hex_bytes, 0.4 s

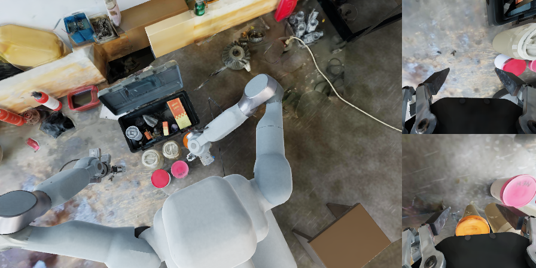R -8 1320 167, -1 100 0, -82 -1 -57, 101. L -434 1239 60, 0 100 0, 99 0 16, 100. Camera 1476, 0 98 20, 100 0 0

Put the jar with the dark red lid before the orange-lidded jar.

7D45B17D27FF80672F000800800800800800800005
